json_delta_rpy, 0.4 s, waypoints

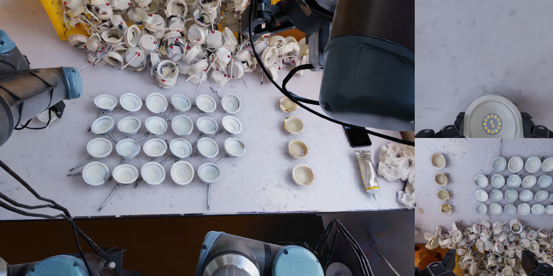R 350 -160 527, 45 1 -89, 0 100 1, 87. L 510 427 22, 0 0 -100, 18 98 0, 73. Camera 1 3 861, 44 -10 -89, -5 -100 8

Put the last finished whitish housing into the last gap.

{"right": {"position": {"x": -0.1, "y": 0.1, "z": 0.0}, "rotation": {"roll": -0.1, "pitch": 0.0, "yaw": 0.1}}, "left": {"position": {"x": -0.3, "y": -3.2, "z": 49.8}, "rotation": {"roll": 0.0, "pitch": -0.1, "yaw": 0.1}, "grip": 0.37}}
